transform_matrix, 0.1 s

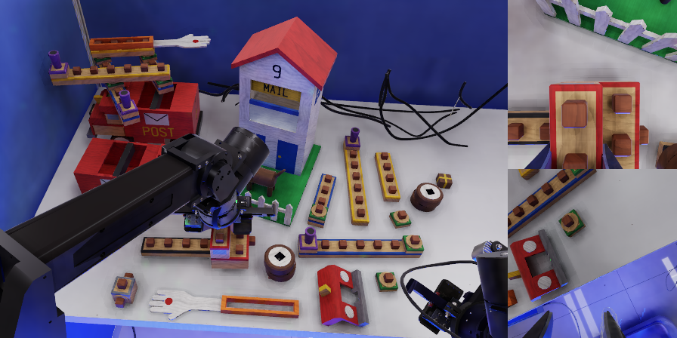R 255 -277 151, 57 0 -82, -47 -82 -33, 31. L 449 21 87, 37 -2 -93, -3 -100 0, 31. Camera 8 -6 701, 68 -4 -73, -2 -100 3
right matrix: 0.676 -0.465 0.571 0.255 -0.570 -0.822 0.004 -0.277 0.467 -0.328 -0.821 0.151; gripper: 0.031
left matrix: 0.928 -0.034 0.371 0.449 -0.030 -0.999 -0.017 0.021 0.372 0.005 -0.928 0.087; gripper: 0.031

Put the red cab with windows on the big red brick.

right matrix: 0.676 -0.465 0.571 0.255 -0.570 -0.822 0.005 -0.277 0.467 -0.328 -0.821 0.151
left matrix: 0.907 0.197 0.373 0.445 0.183 -0.980 0.072 0.023 0.380 0.003 -0.925 0.096; gripper: 0.000
